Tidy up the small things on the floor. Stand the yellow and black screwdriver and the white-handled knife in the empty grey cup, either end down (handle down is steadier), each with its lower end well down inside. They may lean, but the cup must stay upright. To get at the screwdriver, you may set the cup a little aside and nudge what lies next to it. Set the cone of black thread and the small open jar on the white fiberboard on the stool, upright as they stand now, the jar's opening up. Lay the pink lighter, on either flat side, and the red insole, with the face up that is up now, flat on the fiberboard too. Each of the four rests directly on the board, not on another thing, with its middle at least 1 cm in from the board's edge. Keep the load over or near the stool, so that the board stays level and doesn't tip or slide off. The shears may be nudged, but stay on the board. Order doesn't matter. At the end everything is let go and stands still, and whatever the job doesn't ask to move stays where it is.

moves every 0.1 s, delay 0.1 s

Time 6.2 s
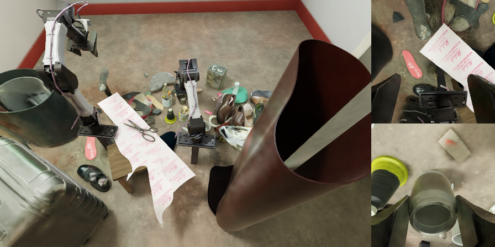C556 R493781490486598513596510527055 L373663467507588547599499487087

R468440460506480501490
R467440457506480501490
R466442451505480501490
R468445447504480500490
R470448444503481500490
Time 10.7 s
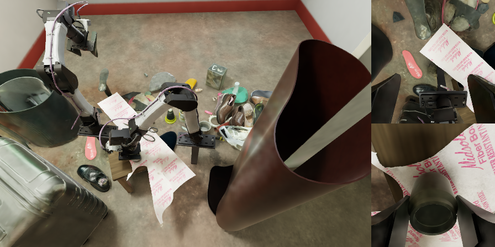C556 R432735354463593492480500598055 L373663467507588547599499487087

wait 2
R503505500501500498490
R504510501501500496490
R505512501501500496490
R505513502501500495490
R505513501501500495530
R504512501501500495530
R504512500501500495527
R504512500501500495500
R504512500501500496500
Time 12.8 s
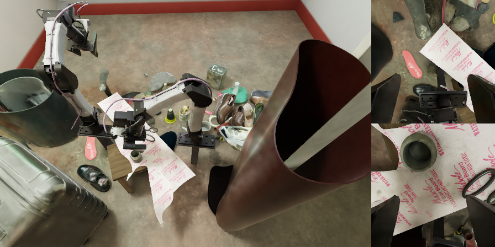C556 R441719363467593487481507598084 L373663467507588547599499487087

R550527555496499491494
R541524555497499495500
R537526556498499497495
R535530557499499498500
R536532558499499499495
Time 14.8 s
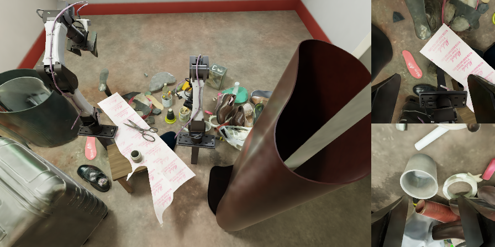C556 R517772456485599493533511594062 L373663467507588547599499487087

R548536549506503501500
R547537549506503501500
R541543544506503502500
R535549539506503502500
R517547521503501502500
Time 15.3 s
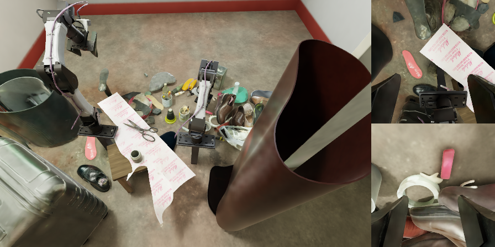C556 R537788477486599504542503591062 L373663467507588547599499487087

R502543507
R494526500499497503500
R496512503500497503500
R497502507502498502500
R497499506502498502500
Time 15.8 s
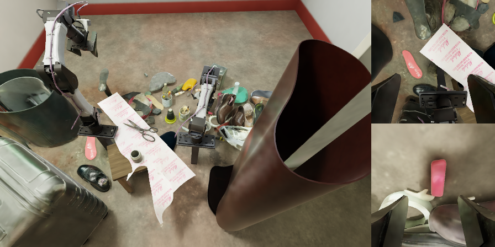C556 R542803481486599505545502589062 L373663467507588547599499487087

R496500503501498503500
R496500502500498503500
R496500502500498502500
R497500500
R497501497
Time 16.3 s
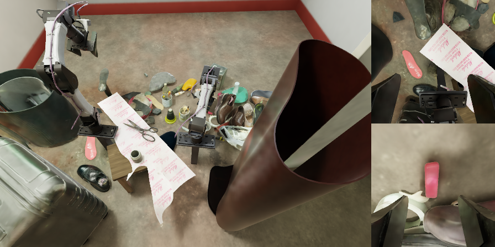C556 R542803483485599507544500590062 L373663467507588547599499487087

R498501496
R498501496
R498501496
R499501496
R499501496
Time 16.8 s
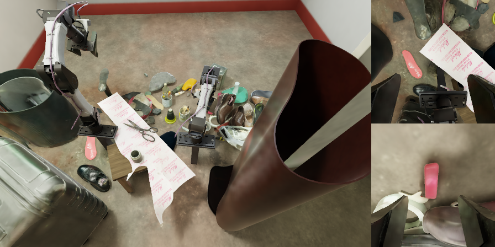C556 R542803483484599507544501590062 L373663467507588547599499487087

R499501497
R499501497
hold
hold
hold
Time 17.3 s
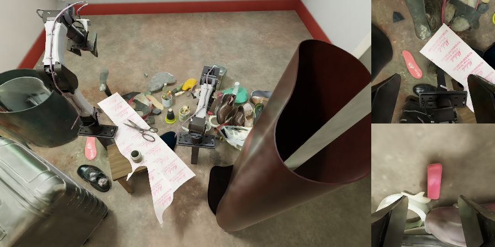C556 R542803482484599506543502590062 L373663467507588547599499487087

hold
R498511506501503500500
R495523512503507499500
R494527512503506499500
R493524509502504499500
R497514511503503499500
R501507515505503498500
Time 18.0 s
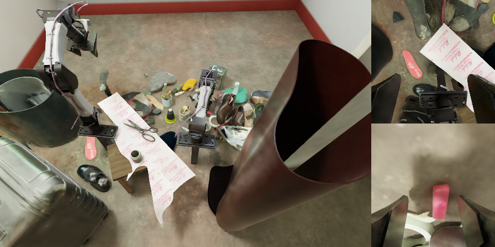C556 R538812481484599503545504589062 L373663467507588547599499487087

R506501509504502499500
R509499503503501499500
R508500502
R506500503
R506500503
R505500503
R505500503
R505500503
R505500503
R505500502
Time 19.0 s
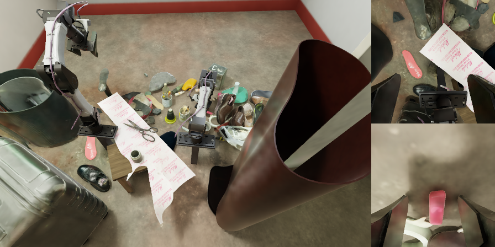C556 R538813483484599505545503589062 L373663467507588547599499487087

R504499501
R504499501
R504499501501501500460
R504499501501501500460
R503499500500501500460
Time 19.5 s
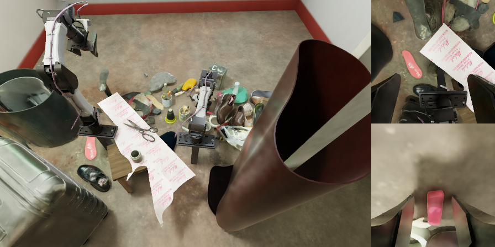C556 R539813483484599506545502589035 L373663467507588547599499487087

R500499500500500500478
R499498501500500500482
R499499501500500500483
R499498501500500500483
R497483495498501501490
R495466490496502501490
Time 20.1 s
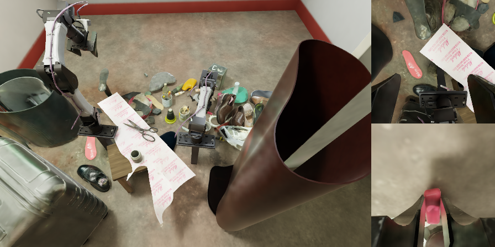C556 R540813483484599506546502589018 L373663467507588547599499487087

R475453487496504503490
R459441496499506503490
R449434496501507503490
R441436492502507503490
R447439479501508502490
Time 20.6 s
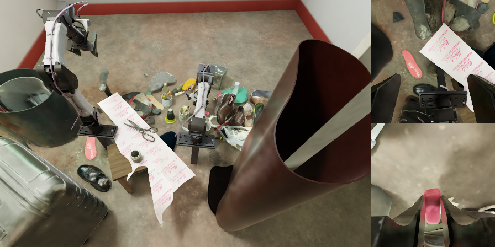C556 R529798473482598500548509587018 L373663467507588547599499487087

R456442470501509501490
R462443464500510499490
R464444463501509498490
R465446461501509496490
R466449457501509493490
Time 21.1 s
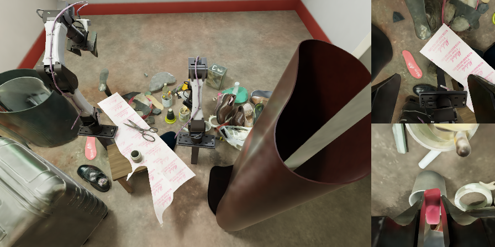C556 R511777455482598496552513584018 L373663467507588547599499487087

R465452452499510492490
R463455447498510492490
R461457444498510493490
R461459441497510493490
R463460440498511494490
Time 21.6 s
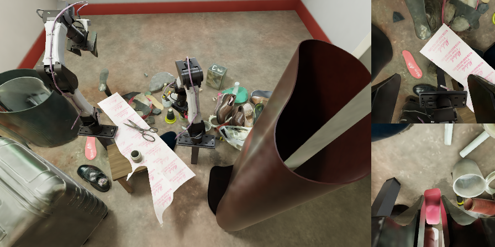C556 R493760435487599497555509583018 L373663467507588547599499487087

R465461439498512494490
R468461437499512494490
R470462436500512495490
R473463435501512496490
R476464435502513496490
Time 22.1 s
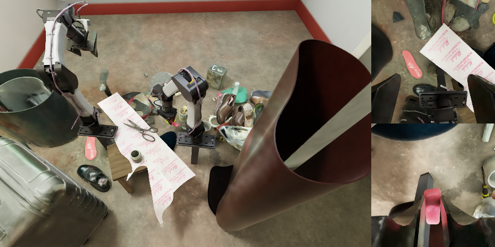C556 R476747414488599499555508583018 L373663467507588547599499487087

R476468435504513497490
R474471437505513499490
R467475438507511503490
R458477440508509507490
R462490455507507509490
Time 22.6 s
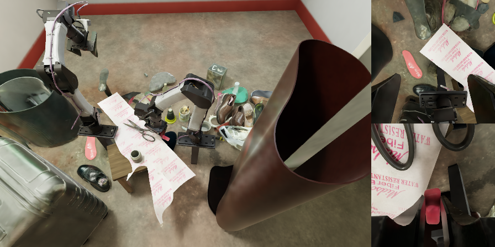C556 R463737383487599503553505584018 L373663467507588547599499487087

R470504470505505508490
R485515490504506503490
R492518500504504501490
R495512503503503502490
R495506503503502502490
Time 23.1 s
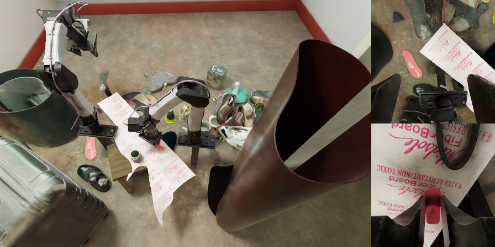C556 R458740372486599505553503585018 L373663467507588547599499487087

R492500503503502503490
R491499503503502504490
R492499503503502503490
R493499503503502503490
R494499502503502502490
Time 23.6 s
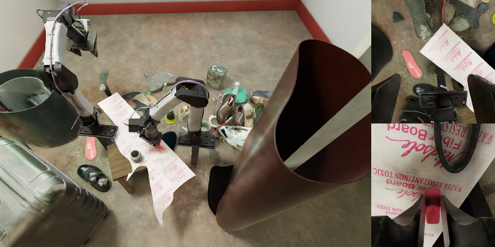C556 R458741373485599506554503584018 L373663467507588547599499487087

R496499501
R497499500
R497499500
R497499500
R498499500
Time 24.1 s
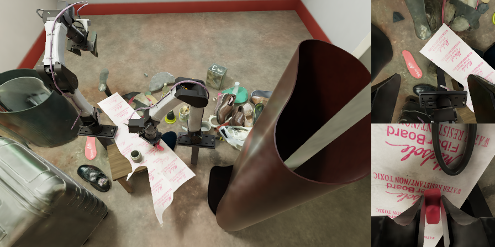C556 R457741373485598509555501583018 L373663467507588547599499487087

R498499500
R498498499
R498498499
R498498500
R498498500
R498498500
R498498500
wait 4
R503504500500500498490
R506509500500500495490
R507510500500500494490
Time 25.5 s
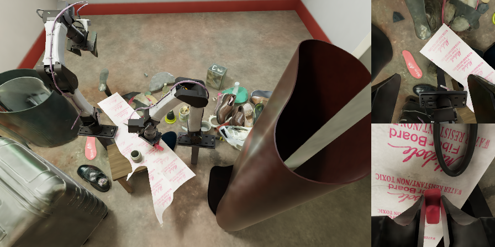C556 R456741373484598509555501583018 L373663467507588547599499487087

R507510500500500494490
R504506500500500497520
R502503500500500499520
R501502500499500500518
R501502500
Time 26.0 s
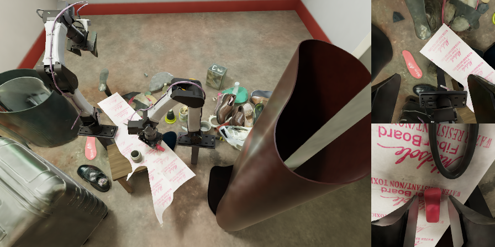C556 R458744373489599509555498583036 L373663467507588547599499487087

R502502499
R502502499
R502502499
R508483501499495497500
R514464502498490495500
R522460520494485498500
R531463538491482500500
R532484561495482503509
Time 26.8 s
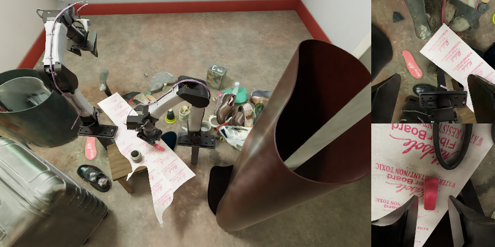C556 R457735377485599506549502587037 L373663467507588547599499487087

R528504570499481505509
R529524570501482502516
R525533570501483502510
R513534574504484505516
R504532579507485508510
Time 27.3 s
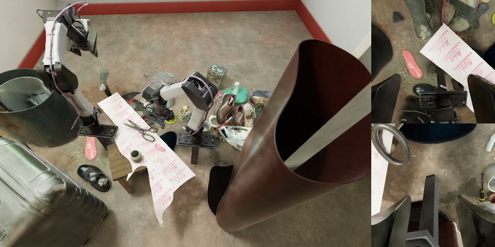C556 R469738407482598503544505590057 L373663467507588547599499487087

R501530579508486510516
R497529582509487511510
R497530582510488512514
R499532579509489512508
R501535575509489511505
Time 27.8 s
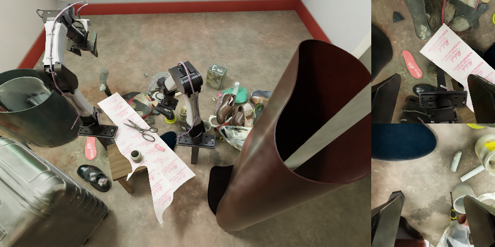C556 R475753436477597506538504592080 L373663467507588547599499487087

R501536574509490511500
R500540568509492511500
R499544563508494510500
R494543538504497507500
R489540516500498504500
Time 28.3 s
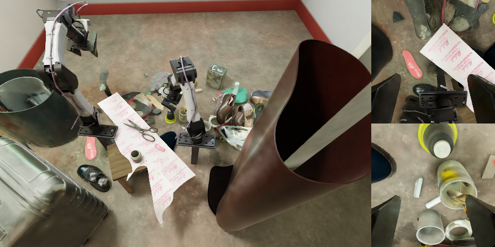C556 R478769460469594510534501594082 L373663467507588547599499487087

R489524503499498503500
R491512501500498503500
R491502503501499503500
R492500503501499503500
R492501501500499503500
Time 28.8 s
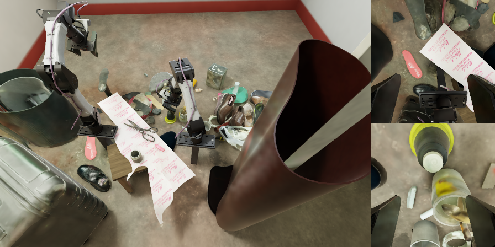C556 R478779464468594510533501594082 L373663467507588547599499487087

R493501501500499503500
R494501501
R496502499
R498502498
R499502498
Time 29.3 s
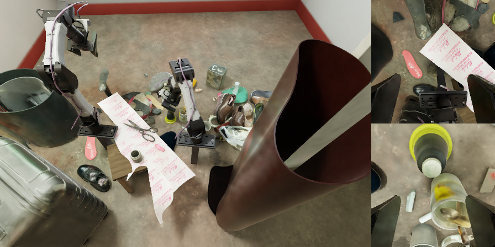C556 R477778465466593511533501595082 L373663467507588547599499487087

R500501498
hold
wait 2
R493509508502501500500
R486517516504502500500
R485523516504502500500
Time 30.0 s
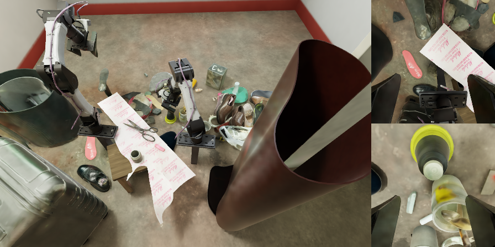C556 R475780465465593510532501595082 L373663467507588547599499487087

R489522512503502499500
R494520509502503498500
R497519510502503497500
R497519509503503497500
R498520507503503496500
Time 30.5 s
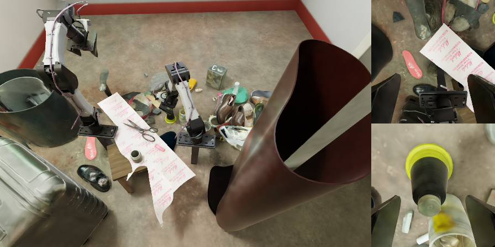C556 R470790468464593511532501595082 L373663467507588547599499487087

R499521505502503496500
R499521505501503496500
R501514505501503497460
R503506504501503497460
R505501504502502497460
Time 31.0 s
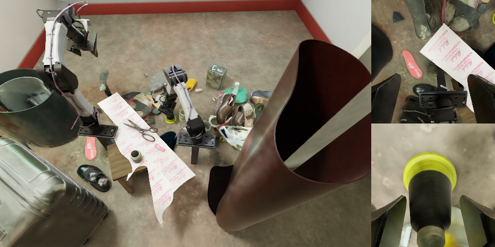C556 R468797468466593511532501595067 L373663467507588547599499487087

R505500506502502497460
R505500506502502497460
R505500506502502497460
R510485494498502495490
R514471482494502494490
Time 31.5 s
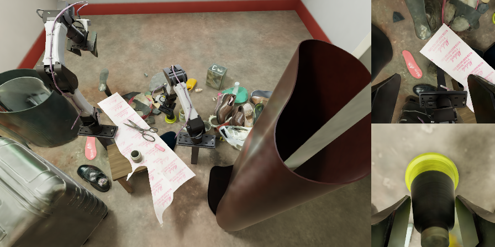C556 R468798468466593511533501595056 L373663467507588547599499487087

R511451475493502494490
R506433471493501495490
R494420469495501497490
R486418464496500498490
R485423453495499498490
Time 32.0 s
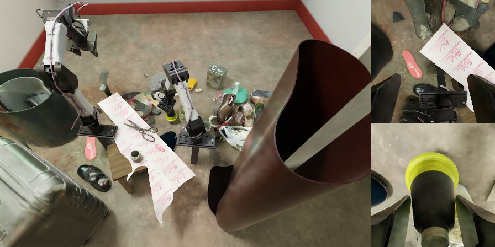C556 R469784464471595509534501594056 L373663467507588547599499487087

R488429446493500497490
R491433443493500497490
R493434443493501497490
R493434443494501497490
R493435443495501497490
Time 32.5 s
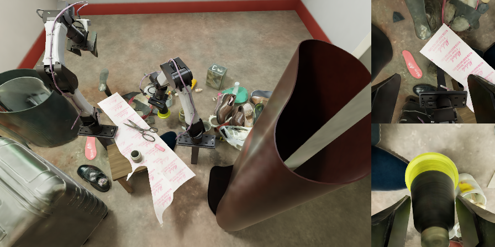C556 R457753449469595509530500596056 L373663467507588547599499487087

R490435443496502497490
R489436444497502498490
R487440443498502499490
R484440444499503500490
R479446442500503501490
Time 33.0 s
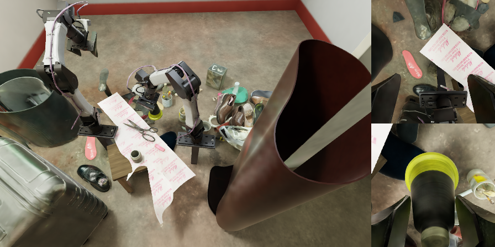C556 R448733432469595508526500597056 L373663467507588547599499487087

R476452439499503502490
R474464436499503502490
R474472434499503502490
R473479434500503503490
R471483435500503503490
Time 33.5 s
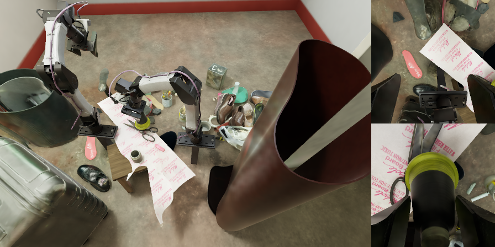C556 R434719407466594507521501598056 L373663467507588547599499487087

R469489436500502504490
R468497438500501504490
R478510455500501503490
R483517472500501504490
R491517491500502503490
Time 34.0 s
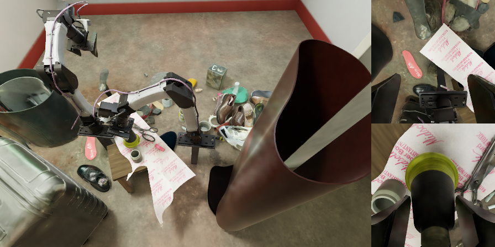C556 R422720376465593503513501599056 L373663467507588547599499487087

R499519502501503502490
R504515503
R504509503
R501503503
R500501503
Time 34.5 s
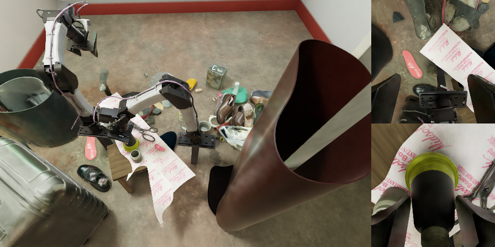C556 R421725375464593504514501599056 L373663467507588547599499487087

R502501502
R503501502
R503501502
R501499502
R499496501
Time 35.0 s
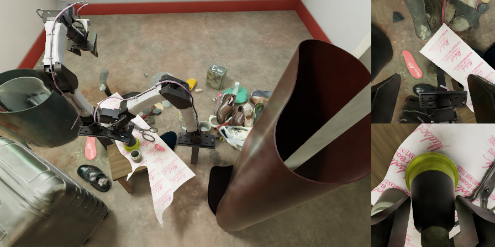C556 R421726375464593505514501599056 L373663467507588547599499487087

R499496501
R500496501
R500496501
R500496500
R500496500
R500496501
R500497500
hold
